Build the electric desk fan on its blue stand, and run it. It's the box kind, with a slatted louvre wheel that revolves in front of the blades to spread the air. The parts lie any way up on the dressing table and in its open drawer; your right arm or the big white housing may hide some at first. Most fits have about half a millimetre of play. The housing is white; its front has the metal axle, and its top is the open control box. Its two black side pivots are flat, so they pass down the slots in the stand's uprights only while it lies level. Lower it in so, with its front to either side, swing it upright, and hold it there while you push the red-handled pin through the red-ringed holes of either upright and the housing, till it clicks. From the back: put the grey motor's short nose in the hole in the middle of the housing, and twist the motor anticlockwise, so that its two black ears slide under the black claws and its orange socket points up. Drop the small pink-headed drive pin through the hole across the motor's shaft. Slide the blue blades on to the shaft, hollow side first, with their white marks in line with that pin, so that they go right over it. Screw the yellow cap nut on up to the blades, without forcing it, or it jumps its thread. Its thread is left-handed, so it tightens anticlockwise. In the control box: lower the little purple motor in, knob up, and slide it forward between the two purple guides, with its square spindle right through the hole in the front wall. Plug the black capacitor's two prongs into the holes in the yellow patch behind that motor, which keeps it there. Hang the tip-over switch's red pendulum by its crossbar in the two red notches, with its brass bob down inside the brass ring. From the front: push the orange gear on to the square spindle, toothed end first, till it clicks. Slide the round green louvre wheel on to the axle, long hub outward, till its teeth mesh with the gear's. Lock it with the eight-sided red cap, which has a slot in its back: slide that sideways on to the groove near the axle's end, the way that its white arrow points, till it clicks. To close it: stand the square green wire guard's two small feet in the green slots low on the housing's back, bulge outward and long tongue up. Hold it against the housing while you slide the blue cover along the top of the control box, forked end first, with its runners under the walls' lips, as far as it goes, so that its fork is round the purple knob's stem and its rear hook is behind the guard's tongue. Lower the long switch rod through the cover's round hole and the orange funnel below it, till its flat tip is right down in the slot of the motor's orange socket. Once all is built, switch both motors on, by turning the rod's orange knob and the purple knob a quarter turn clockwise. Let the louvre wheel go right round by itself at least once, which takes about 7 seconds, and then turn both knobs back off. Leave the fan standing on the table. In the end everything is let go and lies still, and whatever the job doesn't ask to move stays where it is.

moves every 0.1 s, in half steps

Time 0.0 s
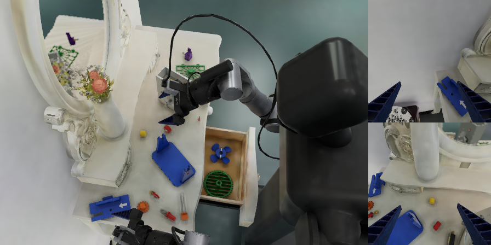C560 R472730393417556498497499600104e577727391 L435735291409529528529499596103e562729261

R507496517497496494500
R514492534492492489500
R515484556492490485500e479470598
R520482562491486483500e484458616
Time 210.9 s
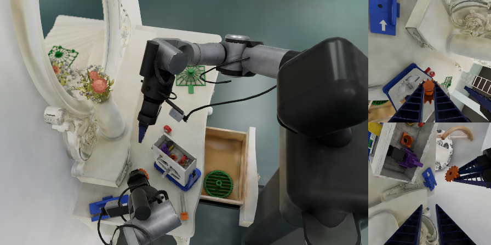C560 R461721357477581446491443419026e536689420 L459731333473572564463431562018e511666233

L511520541522494472490
L507530531524494474490
L505542517520492474490
L504540510517492479490
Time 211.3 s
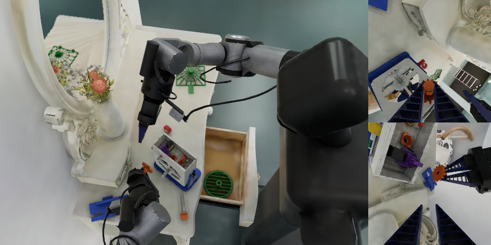C560 R461721357477581446491443419026e536689420 L461737339483565574448430549018e511676236

L503534504514494484490
L507520507507498491490
L510508513
L512502514
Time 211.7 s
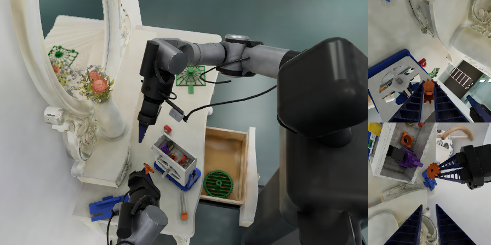C560 R461721357477581446491443419026e536689420 L463741341485563577443431545018e512680237

L514502514
L514502514
L512502514
L512502514
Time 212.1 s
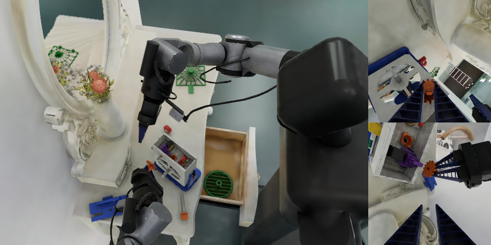C560 R461721357477581446491443419026e536689420 L464741343485563577443431545018e511680237

L509502509
L507502505
L503500504
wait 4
L505502505
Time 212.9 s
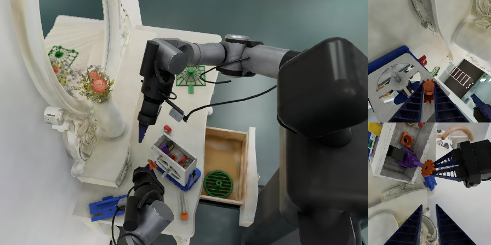C560 R461721357477581446491443419026e536689420 L465741344485562577443431545018e511680238

L507504509502502500490
L510502511
L507502509
L509500509
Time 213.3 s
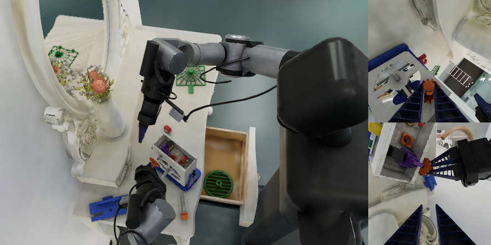C560 R461721357477581446491443419026e536689420 L467742346486562577443431545018e511681239

L510498511
L509500509
L510500511
L510500511
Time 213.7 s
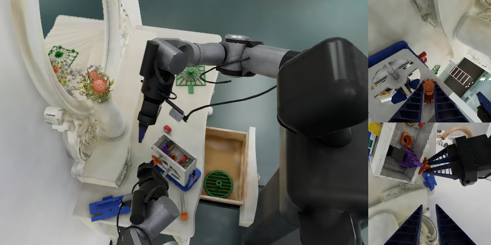C560 R461721357477581446491443419026e536689420 L469742348486562577443431545018e511680239

L508500511
L505500505
L505500503
hold
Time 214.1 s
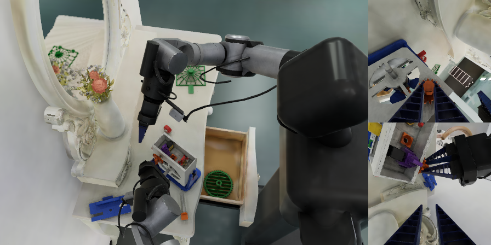C560 R461721357477581446491443419026e536689420 L469741349486562577443431545018e510680240

hold
hold
L505500503
L507500505
L507500507
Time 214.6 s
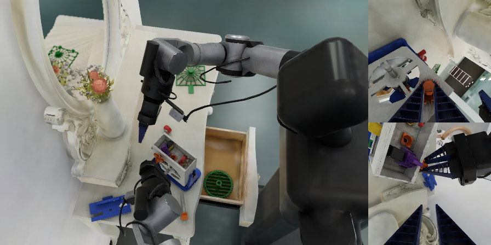C560 R461721357477581446491443419026e536689420 L470741350486562577443431545018e510680240

L507500507
L507500507
L507500507
L503500504
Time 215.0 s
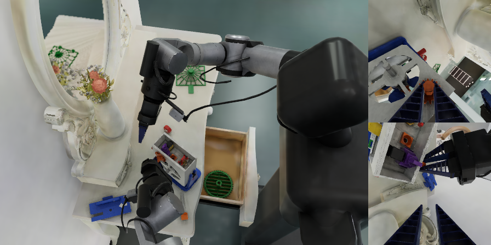C560 R461721357477581446491443419026e536689420 L471742351486562577443431545018e510679240

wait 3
L503500504
L505500503
L505500503
L505500503
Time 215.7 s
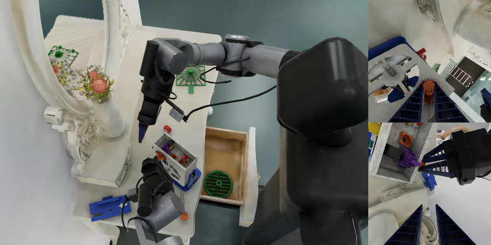C560 R461721357477581446491443419026e536689420 L471741352485562577443431545018e509679240

L505502503
L504502501
L504502501
L504502501
L504502501
L504502501
L504502501
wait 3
L502502500500500500530
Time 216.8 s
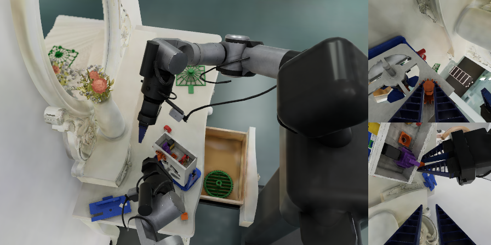C560 R461721357477581446491443419026e536689420 L472741352485562577443431545021e509679241

L502502500500500500530
L498500498500500500523
L491496495500498502505
L489496496
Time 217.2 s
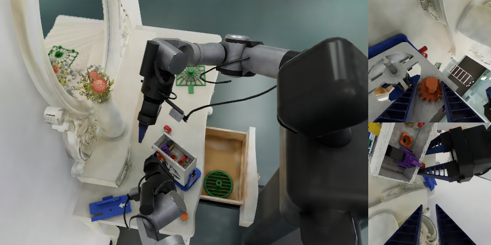C560 R461721357477581446491443419026e536689420 L473742353486562577443431545046e510679240

L489496496
L489496496
L493482481
L494470464
L500462451501504504500
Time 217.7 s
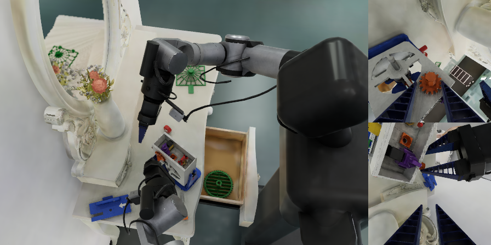C560 R461721357477581446491443419026e536689420 L474738348487562577444431546046e511677236

L509460444501508506500
L524472446502516512500
L539486451501526518500
L547500454501528518500
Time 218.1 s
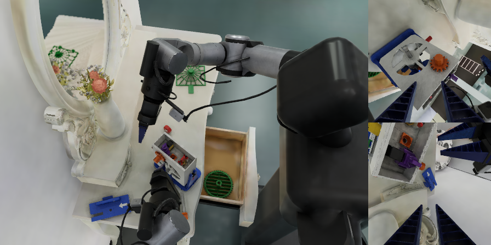C560 R461721357477581446491443419026e536689420 L481735339493561579457427552046e516676228

L548502458501528520500
L551510462501526522500
L549514466500526522500
L550520470498526523500
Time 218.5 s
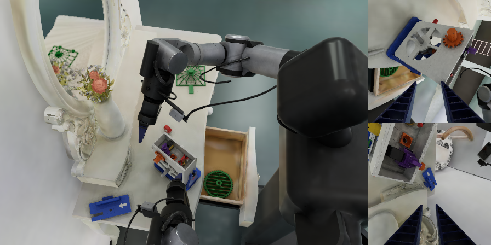C560 R461721357477581446491443419026e536689420 L494738331502560580485421559046e524677221

L547522474498526527500e527510479
L547528478496526527500e524512484
L548530482494526525500
L548532484494526527500
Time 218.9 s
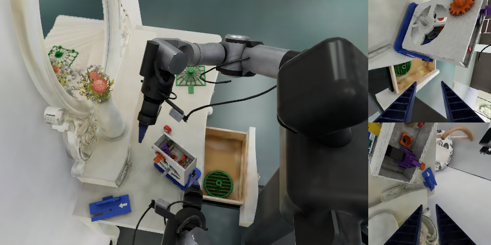C560 R461721357477581446491443419026e536689420 L506744327506563577514423562046e528679218

L548536484494524527500
L548538486494524527500
L547538488494524527500
L549538490494522527500
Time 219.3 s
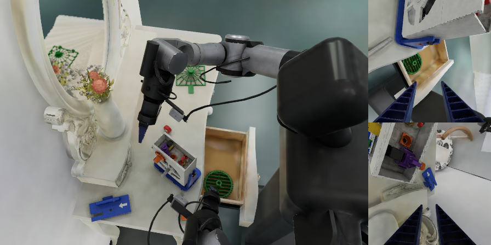C560 R461721357477581446491443419026e536689420 L517752325506568573541431560046e530680217

L551540490494522527500
L553540490494522527500
L553538491496520527500
L554538493496522527500
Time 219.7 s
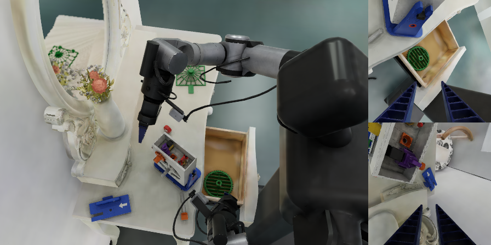C560 R461721357477581446491443419026e536689420 L528761324503572570565445553046e534685216

L552542494496522527500
L537546506492522526500e530556511
L527550516486522525500e515566530
L507548529483522523500
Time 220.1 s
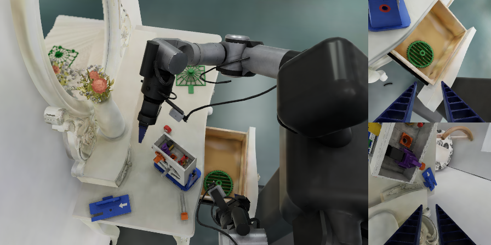C560 R461721357477581446491443419026e536689420 L536771326501577564582463543046e537696221

L501552532480524517500
L488552536479526520500
L484554537479526520500
L482554539479526518500
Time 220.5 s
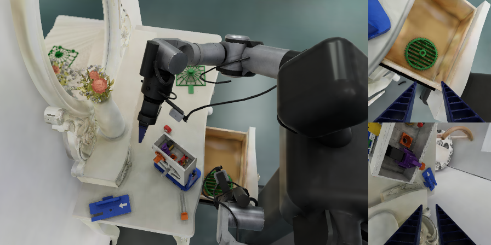C560 R461721357477581446491443419026e536689420 L537781335503586552593479529046e530707237

L480554538477526518500
L478552540479528518500
L476554538478528516500
L479534520485514510500e492512554
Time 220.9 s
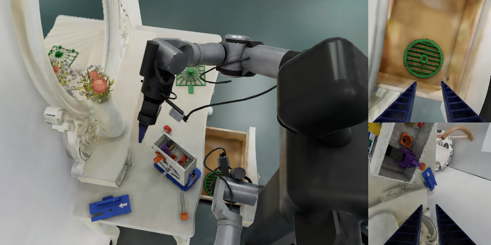C560 R461721357477581446491443419026e536689420 L535791344502592538599493511046e524711257

L480528515489510508500e501510542
L483534519487514508500
L483532521487514510500
L483524509491508507500
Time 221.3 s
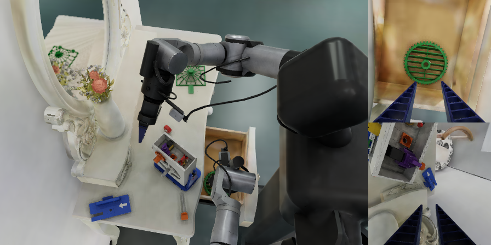C560 R461721357477581446491443419026e536689420 L534797348501595531600499501046e524713266

L485520504495504505500
L486522502
L488520504498502502500
L488518502
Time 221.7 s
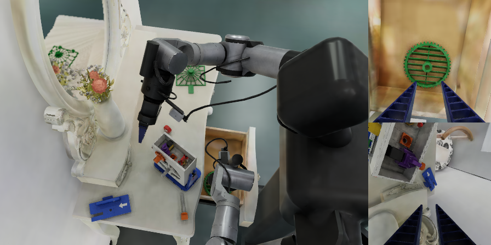C560 R461721357477581446491443419026e536689420 L533800350500596529600500499046e524713270

L490514504498500502500
L490514502496502503500
L490516502
L488512502
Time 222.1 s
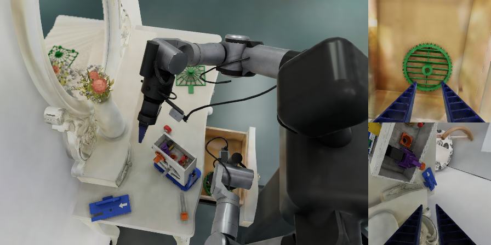C560 R461721357477581446491443419026e536689420 L533803351500596528600501497046e525714272

L489506498
L491504497
L491502497
L491502497
L491502497
L491502497
L491502497
L493502497
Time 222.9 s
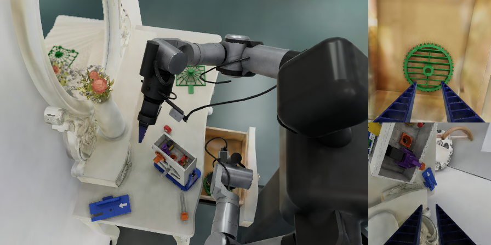C560 R461721357477581446491443419026e536689420 L533803351500596528600501497046e525714272

L494500499
L496500499
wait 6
L498510500512508500500
L498522502524514498500
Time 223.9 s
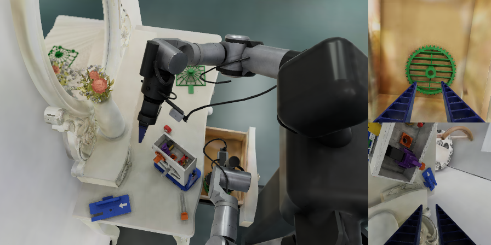C560 R461721357477581446491443419026e536689420 L531805352501594535600502493046e525714270

L505530493526516496500
L506528497526516496500
L502528498518510497500
L502528502512506498500
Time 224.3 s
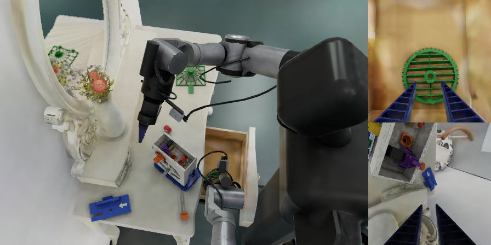C560 R461721357477581446491443419026e536689420 L531809352506587548599502484046e526714262

L505520503508504499500
L507516503
L507514509
L507514509
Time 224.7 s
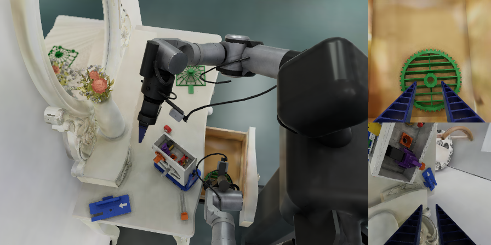C560 R461721357477581446491443419026e536689420 L531813353507586551598502483046e527715264

L507514507
L507514507
L507512505
L504506501
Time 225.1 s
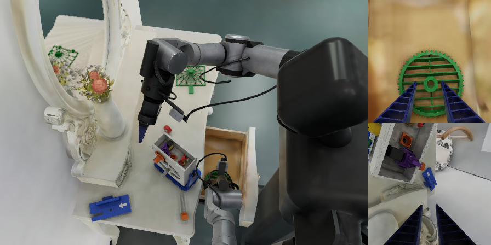C560 R461721357477581446491443419026e536689420 L531815354507586551598502483046e528716266

L506502501
L506500501
L506500501
L504500501
L504500501
L506500501
L506500501
L504500501
L504500501
L506500501
L506500501
L504500501
L504500501500500500460
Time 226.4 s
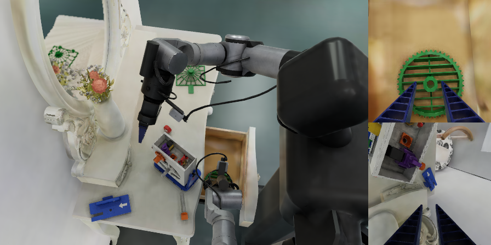C560 R461721357477581446491443419026e536689420 L531815354507586551598502483039e528716266

L506500501500500500460
L506500501500500498468
L506500501500502498477
L504500501500502500477
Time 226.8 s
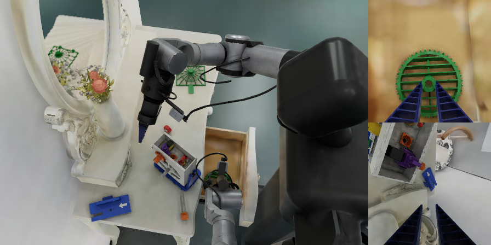C560 R461721357477581446491443419026e536689420 L532815354508586551598502482024e528716266

L502500502500500500477
L505500503
L505500503
L504500501
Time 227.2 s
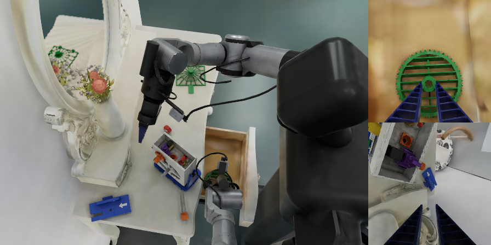C560 R461721357477581446491443419026e536689420 L532815354507586551598502482024e528716266

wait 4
L510480498
L516462497
L514444502502504498490
L512434502502506498490
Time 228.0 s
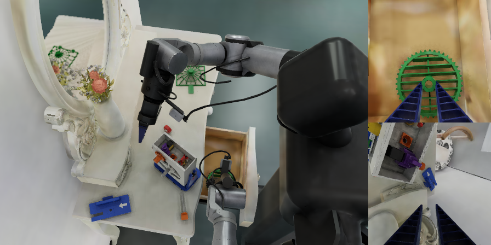C560 R461721357477581446491443419026e536689420 L534809353509586550598501482024e527715263

L500428502500510498490
L496426503499516496490
L486426502500516498490
L484430501500514500490
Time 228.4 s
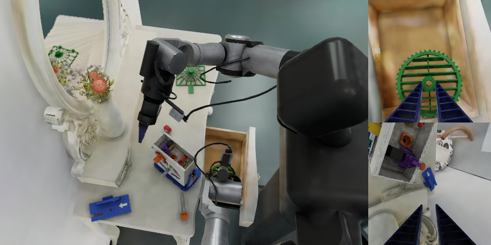C560 R461721357477581446491443419026e536689420 L534793353516586548596498472024e518706260

L486430498503512504490e477468483
L487428496505510505490e482472479
L493428495509506509490
L491428495510504515490
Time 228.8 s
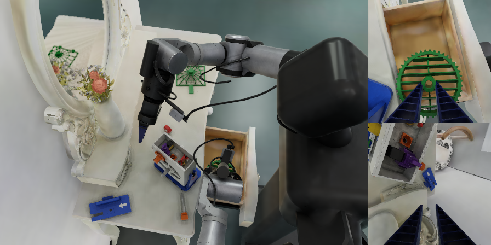C560 R461721357477581446491443419026e536689420 L531779351514585551594504467024e515700255

L494430489515498518490
L494430487520494521490
L498436474523488517490
L493438471527484516490
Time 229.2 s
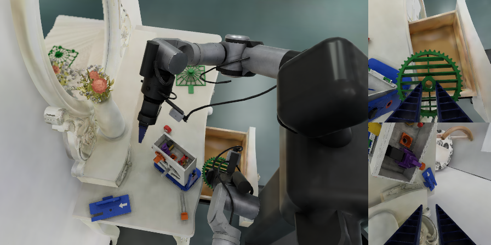C560 R461721357477581446491443419026e536689420 L527765347497578563594524476024e519698241

L487450459528480508490
L485458456528480500490
L471472448525480492490
L469480446524480486490e557456424
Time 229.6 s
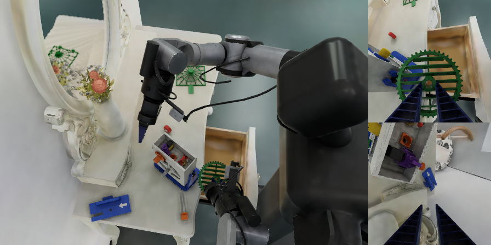C560 R461721357477581446491443419026e536689420 L523757338487563576597525495024e531693223

L459488446521482480490e539448441
L457496446519484477490
L445500446515486479490
L449504447512488476490
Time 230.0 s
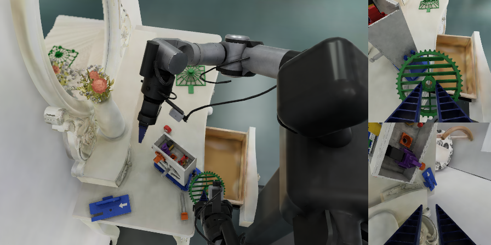C560 R461721357477581446491443419026e536689420 L514755327489554583599506509024e533680215

L443508450509490478490
L440512453507492479490
L437514457501494480490
L435518462496496485490
